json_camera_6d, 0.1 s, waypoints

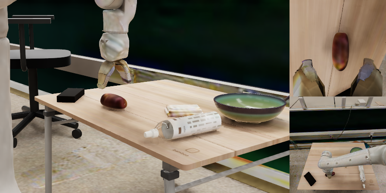R -93 -38 1319, 0 98 22, -69 16 -70, 96. Camera 323, 0 -98 -21
{"arm": {"position": [-0.093, -0.038, 1.319], "rotation": [0.719, 0.151, -0.678, -0.695, 0.159, -0.702], "gripper": 0.096}}

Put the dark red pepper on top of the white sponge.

{"arm": {"position": [-0.096, -0.037, 1.315], "rotation": [0.701, 0.161, -0.694, -0.713, 0.149, -0.685], "gripper": 0.096}}
